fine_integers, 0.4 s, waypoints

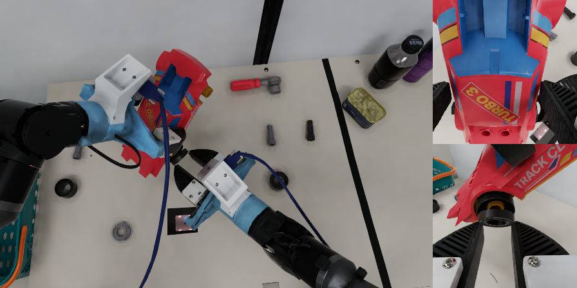R 334 -2 157, 70 61 -36, 66 -75 0, 28. L 409 43 227, 39 -43 -81, -73 -68 1, 93. Camera 169 -44 723, 33 -3 -94, -11 -99 -1
33442,-208,15665,-21632,-8067,-14784,2849,40947,4260,22709,25406,-10998,8074,9340

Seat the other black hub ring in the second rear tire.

33558,68,15433,-20933,-8088,-15267,2720,40946,4261,22708,25343,-11073,8111,5403
